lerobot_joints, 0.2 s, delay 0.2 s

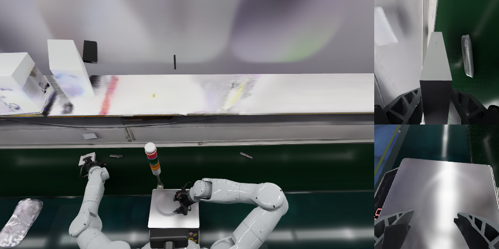R joints -148 43 132 -126 75 14 21, 286 2 158, -5 64 -76, 100 7 0, 58. L joints 41 -41 -39 -47 30 33 -17, 608 640 104, 62 66 -42, -46 -13 -88, 22. Camera -56 -52 1235, 67 -2 -74, -2 -100 1
{"right_j1.pos": -148.1, "right_j2.pos": 43.3, "right_j3.pos": 131.7, "right_j4.pos": -126.4, "right_j5.pos": 75.3, "right_j6.pos": 13.5, "right_j7.pos": 21.1, "right_grip.pos": 73, "left_j1.pos": 41.1, "left_j2.pos": -41.0, "left_j3.pos": -39.2, "left_j4.pos": -47.2, "left_j5.pos": 29.8, "left_j6.pos": 33.2, "left_j7.pos": -16.9, "left_grip.pos": 28}

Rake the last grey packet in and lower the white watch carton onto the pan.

{"right_j1.pos": -148.1, "right_j2.pos": 43.3, "right_j3.pos": 131.7, "right_j4.pos": -126.4, "right_j5.pos": 75.3, "right_j6.pos": 13.5, "right_j7.pos": 21.1, "right_grip.pos": 72, "left_j1.pos": 34.6, "left_j2.pos": -43.6, "left_j3.pos": -35.7, "left_j4.pos": -43.9, "left_j5.pos": 27.1, "left_j6.pos": 39.0, "left_j7.pos": -23.6, "left_grip.pos": 0}
